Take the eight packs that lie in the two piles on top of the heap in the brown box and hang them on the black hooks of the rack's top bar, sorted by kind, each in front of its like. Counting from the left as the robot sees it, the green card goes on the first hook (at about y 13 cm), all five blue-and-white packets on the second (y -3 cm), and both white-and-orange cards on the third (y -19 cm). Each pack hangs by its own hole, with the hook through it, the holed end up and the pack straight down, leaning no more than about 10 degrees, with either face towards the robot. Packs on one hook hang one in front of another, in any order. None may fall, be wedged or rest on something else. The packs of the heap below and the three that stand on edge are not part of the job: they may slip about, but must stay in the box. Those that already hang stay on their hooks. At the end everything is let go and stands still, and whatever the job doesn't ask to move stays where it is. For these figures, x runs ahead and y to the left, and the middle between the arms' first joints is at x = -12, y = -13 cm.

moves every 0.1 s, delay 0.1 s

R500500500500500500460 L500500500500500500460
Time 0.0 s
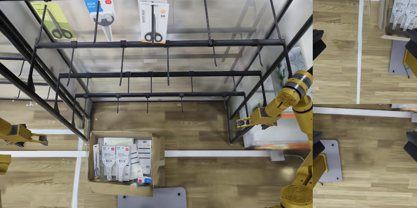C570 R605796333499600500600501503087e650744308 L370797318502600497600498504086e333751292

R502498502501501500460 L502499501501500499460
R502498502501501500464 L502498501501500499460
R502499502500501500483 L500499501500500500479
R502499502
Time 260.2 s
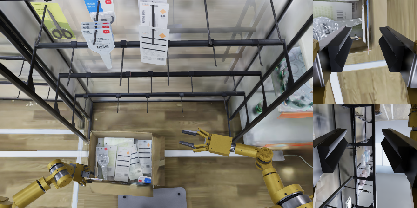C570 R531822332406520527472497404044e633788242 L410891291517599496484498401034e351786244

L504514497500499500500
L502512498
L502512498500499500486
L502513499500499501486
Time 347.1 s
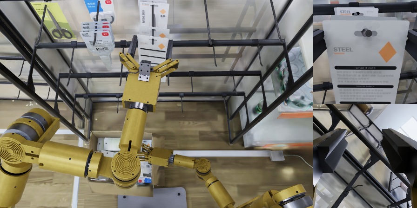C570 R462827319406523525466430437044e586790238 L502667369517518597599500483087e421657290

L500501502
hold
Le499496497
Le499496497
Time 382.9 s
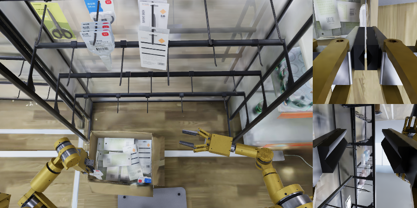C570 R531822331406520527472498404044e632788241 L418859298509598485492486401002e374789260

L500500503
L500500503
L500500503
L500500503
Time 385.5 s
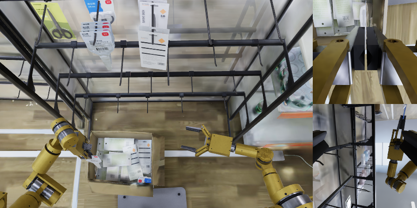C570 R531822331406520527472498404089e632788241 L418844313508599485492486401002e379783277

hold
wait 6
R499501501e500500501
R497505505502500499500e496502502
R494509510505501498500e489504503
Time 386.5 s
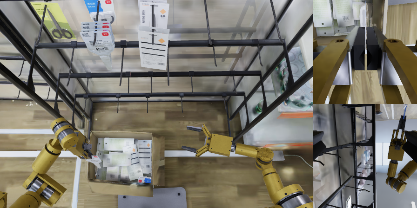C570 R531823333406520528472500404089e630789242 L418844313508599485492486401002e379783277

R490513514508502498500e483506503
R485517515510502498500e477507505
R479519515511501498500e472507507
R473520515512501497500e468507508
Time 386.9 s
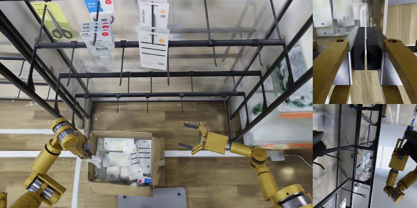C570 R526830338408520532470515406089e623791244 L418844313508599485492486401002e379783277

R468521513513501496500e465506509
R462521509513499496500e463505510
R456519505513497496500e462503513
R451516502513496496500e461501513
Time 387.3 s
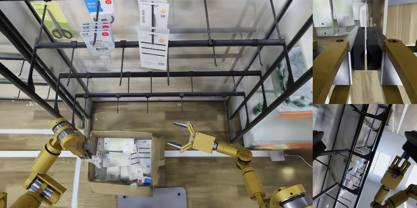C570 R512841343409521535474537411089e609793248 L418844313508599485492486401002e379783277

R448513497513496496500e462499512
R446509493513495497500e463498511
R447506488513493497500e465496511
R450503488511494497500e469495511
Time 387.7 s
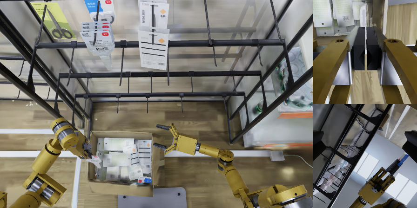C570 R488847339407521531486558420089e594792254 L418844313508599485492486401002e379783277

R455500488510494498500e473495508
R462498487508494499500e477495508
R472498491506496499500e484496505
R483498494504498500500e491498502
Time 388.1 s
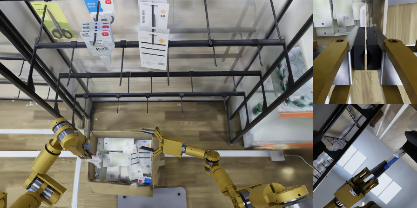C570 R475847335406521527493567426089e586790257 L418844313508599485492486401002e379783277

R493498498e496499500
hold
hold
hold
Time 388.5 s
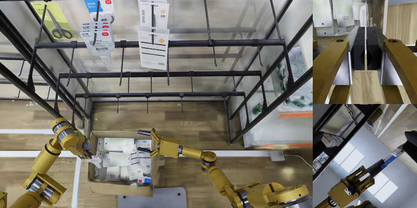C570 R474847334406520527494568427089e584790257 L418844313508599485492486401002e379783277

hold
L506498501501500499499
L512497503503499498499
L515497503504499497499
L514497502504499497499
L514497502503499497499
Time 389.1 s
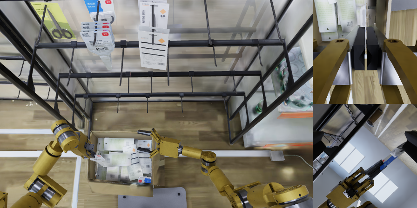C570 R474847334406520527494568427089e584790257 L423843314512599490493491401002e380783276

L514497503503499498499
L514497503504499498499
L510498502503499498499
L510498501502499498499
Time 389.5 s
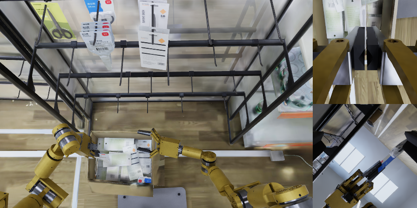C570 R474847334406520527494568427089e584790257 L428842315515599495494495400002e382784274

L512497503504499498499
L514497504505499497499
L514498503504499497499
L514498503504499498499
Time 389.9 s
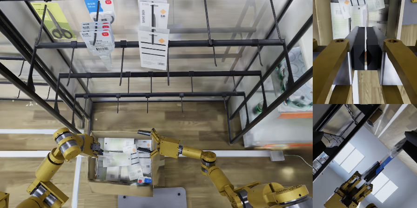C570 R474847334406520527494568427089e584790257 L434841317519598502496502400002e383785271

L514497503504500498499
L511497502503500498499
L510497504505500498499
L512498506508500497499
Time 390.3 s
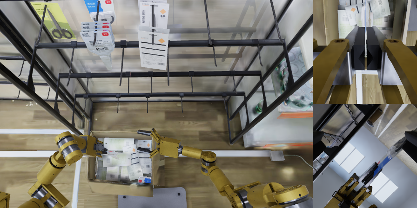C570 R474847334406520527494568427089e584790257 L439839319522597507496508400002e384786269

L512498506508500497499
L511499504507500498499
L511498507510501498499
L510499509512502497499
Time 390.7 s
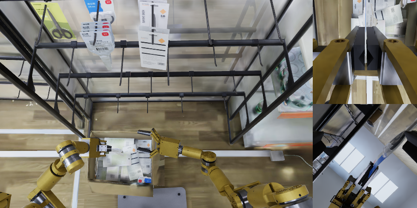C570 R474847334406520527494568427089e584790257 L444838323527594521497522403002e382788263

L507500506510502498499
L505501506510502499499
L507500509512502498499e491505471
L504501506510502498499e494504473
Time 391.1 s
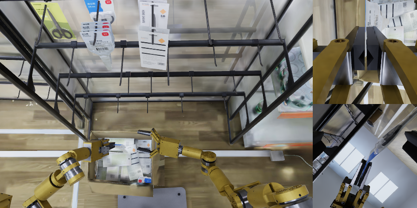C570 R474847334406520527494568427089e584790257 L448837328531588536495539408002e378790254

L505501505509502498499
L506500508512502498499
L504502506510502499499
L505503503508502500499
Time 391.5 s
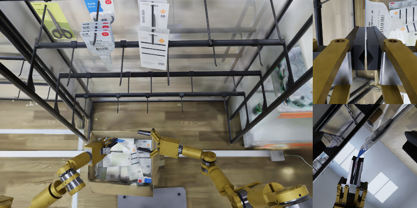C570 R474847334406520527494568427089e584790257 L451836331536580548495553416002e373791244

L509499506510501499499
L510501505510502498499
L511502500506502499499
L510501498503500500499e510501488
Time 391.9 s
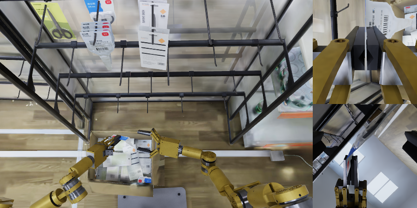C570 R474847334406520527494568427089e584790257 L455835334538572558494564424002e371791238

L514498498502500500499e515501490
L516498497502500500499
L513498498
L512498496
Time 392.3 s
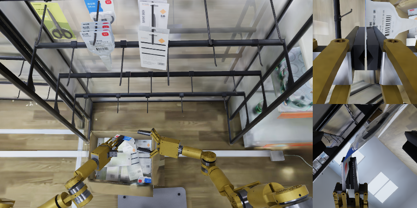C570 R474847334406520527494568427089e584790257 L460834334539570560494567426002e375791235

L511498497
L511498497
L510498497
L510498498
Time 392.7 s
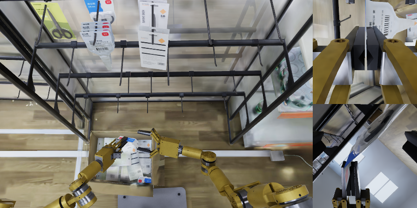C570 R474847334406520527494568427089e584790257 L465834331538570560494567426002e379791234

L509498498
L507498499
L506498499
L506498499
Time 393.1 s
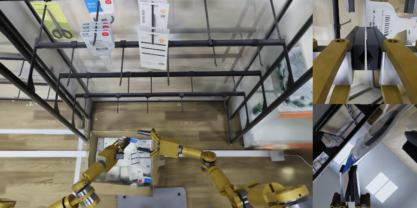C570 R474847334406520527494568427089e584790257 L467833331539570560494567426002e382791234

L506499498
L506499498
L505499499
L504499499e497500504
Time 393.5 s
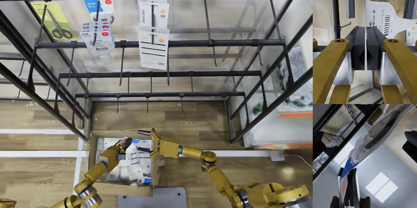C570 R474847334406520527494568427089e584790257 L469833330539570560494566426002e383791234

L504499500e496500505
L503499500
L503499500
L502500499
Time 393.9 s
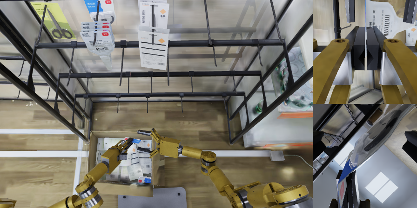C570 R474847334406520527494568427089e584790257 L471832330539570560494566426002e383791236

L502499500
L502499500
L503499499e496500504
L503500499e495500505
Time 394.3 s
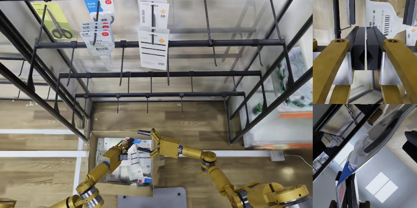C570 R474847334406520527494568427089e584790257 L472832329539570560495566425002e384791236

L502500501
L502499500
L502499500
L502499499
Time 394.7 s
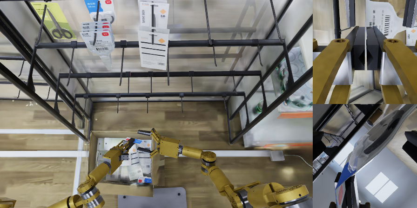C570 R474847334406520527494568427089e584790257 L473832329539570560494567426002e384791237

L503499499
L502500500
Le495500503
Le495500503
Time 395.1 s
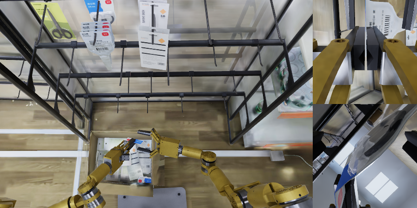C570 R474847334406520527494568427089e584790257 L473832329538570560494567426002e384791238

hold
hold
R500500500500500500480 L501502498501501499499
R500500500500500500480 L501503497
